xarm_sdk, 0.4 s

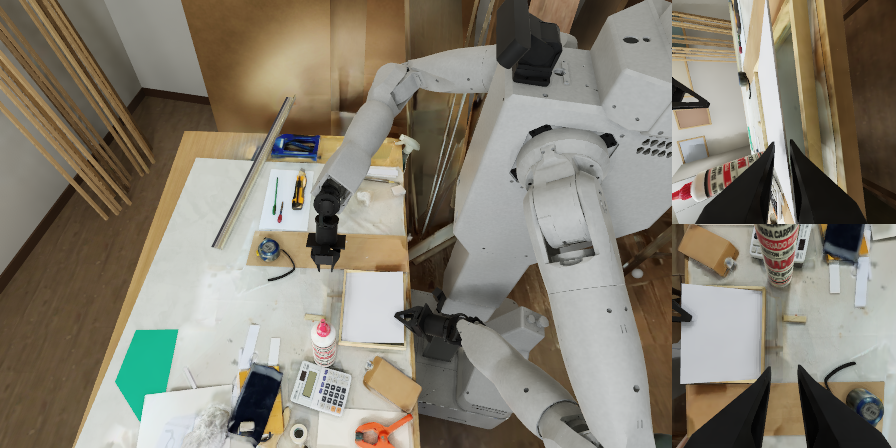R 449 172 147, -6 42 -90, 99 15 0, 31. L 222 224 39, 85 -24 -47, -47 6 -88, 18. Camera 293 750 1195, 12 -57 -82, -98 -22 0
right.set_servo_cartesian([448.9, 172.5, 146.6, 179.8, -25.2, 98.8])
right.set_gripper_position(297)
left.set_servo_cartesian([222.0, 223.5, 39.2, -118.3, -3.7, -104.1])
left.set_gripper_position(172)

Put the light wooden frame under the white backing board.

right.set_gripper_position(301)
left.set_servo_cartesian([206.5, 229.8, 45.9, -120.1, -3.5, -104.6])
left.set_gripper_position(183)
